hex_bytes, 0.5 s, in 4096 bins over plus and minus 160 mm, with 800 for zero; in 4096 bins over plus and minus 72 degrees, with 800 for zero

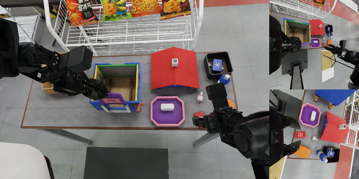R 185 776 184, -8 93 36, 97 0 22, 57. L -164 563 217, 47 88 -2, -5 1 -100, 5. Camera 839, -11 92 37, 99 12 0

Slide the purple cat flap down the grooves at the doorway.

8008008008008008006217BF7DA880800800800FFF
